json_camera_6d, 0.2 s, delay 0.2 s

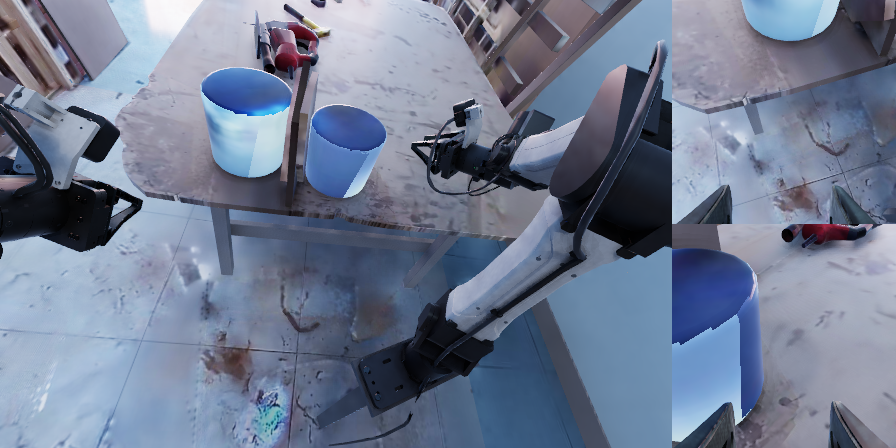R 185 -169 645, -71 -43 56, 70 -44 56, 44. L -276 -33 383, 9 -16 98, 93 35 -3, 45. Camera 507, 21 -60 -77
{"right": {"position": [0.185, -0.169, 0.645], "rotation": [-0.004, -0.788, -0.615, 0.703, -0.440, 0.559], "gripper": 0.044}, "left": {"position": [-0.276, -0.033, 0.383], "rotation": [0.344, -0.921, -0.184, 0.935, 0.354, -0.028], "gripper": 0.045}}

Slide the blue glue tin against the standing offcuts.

{"done": true}
